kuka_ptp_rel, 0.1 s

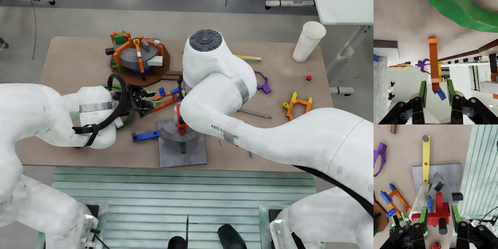R joints 19 -21 31 -127 12 110 130, 273 -30 224, 0 1 -100, -99 -11 0, 40. L joints -21 -12 -7 -156 -122 144 -32, 416 117 81, 42 -76 -49, 88 48 0, 40. Camera -150 0 1036, 44 0 -90, 2 -100 1

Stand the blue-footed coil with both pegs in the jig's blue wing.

R: GRIP(40.4)
L: PTP_REL {A1 -0.08, A2 0.60, A3 -0.13, A4 0.41, A5 -0.44, A6 0.06, A7 0.37}
L: GRIP(40.5)
